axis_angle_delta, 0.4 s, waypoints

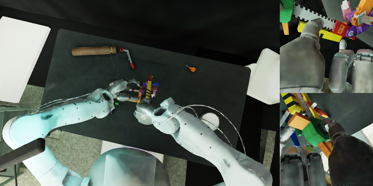R 356 -19 266, 34 0 -94, -1 -100 -1, 33, tips -51 -75 199, -47 -116 199, -27 -79 96, -7 -82 91, 12 -87 82. L 430 31 204, -10 -80 -60, 92 16 -36, 54, tips -57 63 197, -56 129 197, -26 78 96, -7 82 92, 11 86 82. Camera 381 10 1287, 4 1 -100, 16 -99 0

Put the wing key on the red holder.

right position: 0.0 0.0 4.4; rotation: -0.47 0.66 0.59 0.1; gripper: 4.0; thumb: -0.1 0.1 0.0; index: -0.1 -0.2 0.1; middle: 0.0 0.0 0.0; ring: 0.0 0.0 0.0
left position: 0.0 0.0 0.0; rotation: 0.98 -0.16 -0.14 0.1; gripper: 5.7; thumb: 0.0 0.0 0.0; index: 0.0 0.0 0.0; middle: 0.0 0.0 0.0; ring: 0.0 0.0 0.0
